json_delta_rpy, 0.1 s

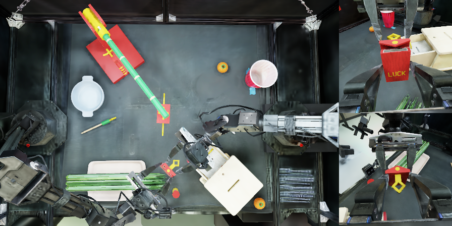R -120 -26 192, -62 70 -35, 75 66 1, 38. L -145 1 147, 62 -73 -29, -77 -64 -1, 49. Camera -6 4 1005, 6 -2 -100, 0 -100 2

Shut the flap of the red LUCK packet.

{"right": {"position": {"x": 0.8, "y": 0.2, "z": 0.2}, "grip": 0.62}, "left": {"position": {"x": 0.6, "y": -0.6, "z": 0.2}, "grip": 0.09}}
